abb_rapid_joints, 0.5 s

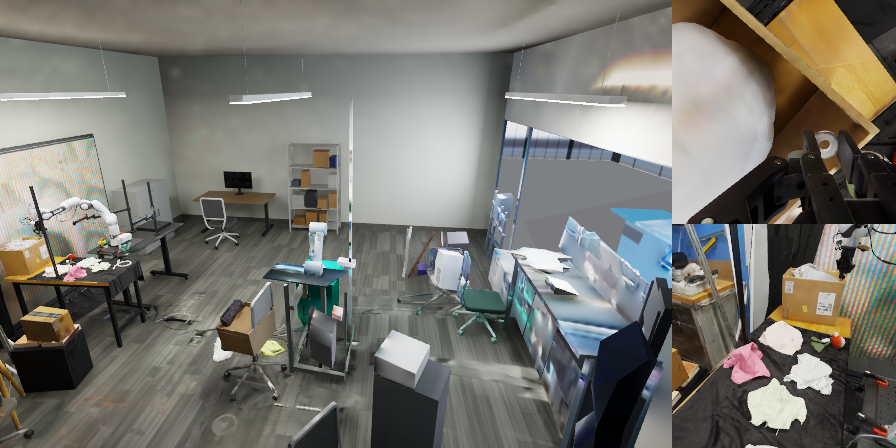R joints -50 32 4 -77 -4 113 -104, 498 -543 331, 3 -8 -100, -85 53 -7, 21. Camera 3613 3814 1968, -91 -23 -34, -24 97 0
MoveAbsJ [-50.1,31.8,4.3,-76.8,-3.7,113.5,-103.9], vmax, fine, tool0;
g_MoveTo 20.9;

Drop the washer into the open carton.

MoveAbsJ [-49.6,35.0,4.7,-72.6,-3.8,112.1,-104.0], vmax, fine, tool0;
g_MoveTo 10.6;
